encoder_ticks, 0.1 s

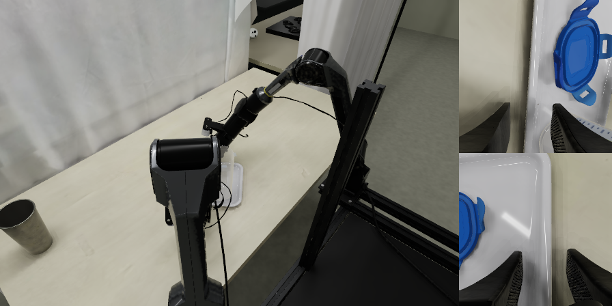R joints 17 118 -61 70 21 -84, 397 -82 34, 34 48 -81, 66 -73 -15, 34. L joints -42 105 -26 3 -26 -89, 262 73 32, 50 -44 -75, 51 -54 66, 29. Camera -175 397 715, 52 -53 -67, -72 -70 0
2242,3390,1353,2849,2288,1091,34,1571,3247,1752,2081,1751,1032,29

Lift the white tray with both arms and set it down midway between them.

2181,3306,1346,2701,2375,1232,46,1581,3112,1796,2160,1834,974,41
